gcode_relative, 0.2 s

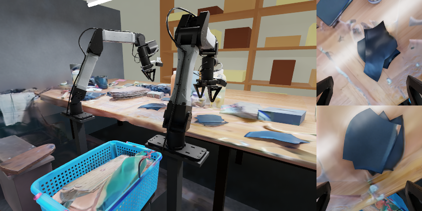R 352 -284 121, 0 -2 -100, -58 -81 2, 98. L 399 101 187, 24 -17 -96, -64 -77 -2, 98. Camera -457 -561 316, 78 55 -28, 58 -82 -1

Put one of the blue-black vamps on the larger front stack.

T1 G91 G1 X-0.2 Y-0.2 Z0.3 A-0.1 B-0.2 C0.0 S98.2
T2 G91 G1 X1.9 Y-4.0 Z-35.5 A0.5 B1.0 C-2.7 S98.2
